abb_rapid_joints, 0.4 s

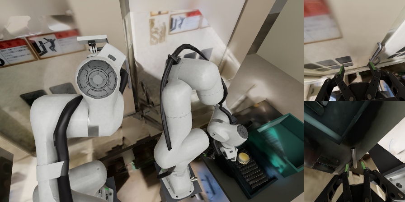R joints 7 27 -78 -166 70 139 -7, 35 -481 46, 16 18 -97, -75 66 0, 46. L joints 5 -77 -29 -138 -15 116 -17, 274 20 650, 79 3 -61, 4 -100 -1, 88. Camera -223 -19 1049, 60 -20 -77, -31 -95 0
T_ROB_R: MoveAbsJ [6.7,26.5,-78.3,-166.2,70.3,139.5,-7.1], vmax, fine, tool0;
T_ROB_R: g_MoveTo 46.3;
T_ROB_L: MoveAbsJ [4.7,-77.0,-28.6,-137.6,-14.7,115.9,-16.9], vmax, fine, tool0;
T_ROB_L: g_MoveTo 87.6;

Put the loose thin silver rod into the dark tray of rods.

T_ROB_R: MoveAbsJ [-6.5,31.2,-61.9,-163.1,81.1,140.1,-14.6], vmax, fine, tool0;
T_ROB_R: g_MoveTo 42.1;
